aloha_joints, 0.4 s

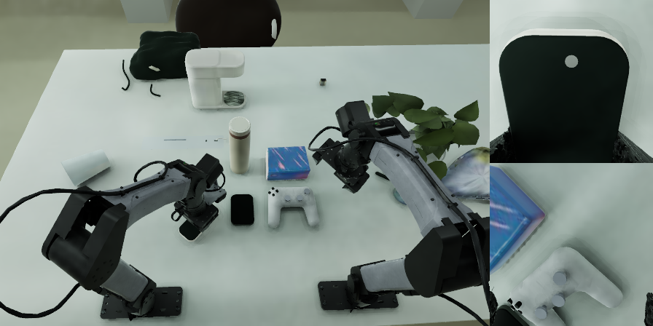R joints 9 81 72 -67 -1 55, 284 -230 159, 24 5 -97, -70 -69 -20, 93. L joints -33 90 53 -53 0 7, 210 144 32, 0 0 -100, -65 -76 0, 59. Camera -118 35 826, 55 -3 -83, -4 -100 2
[-0.579, 1.567, 0.917, -0.917, -0.008, 0.117, 0.62, 0.162, 1.412, 1.259, -1.171, -0.012, 0.959, 0.99]

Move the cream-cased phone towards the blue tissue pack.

[-0.581, 1.603, 0.886, -0.854, 0.000, 0.100, 0.20, 0.162, 1.412, 1.259, -1.171, -0.012, 0.959, 1.00]
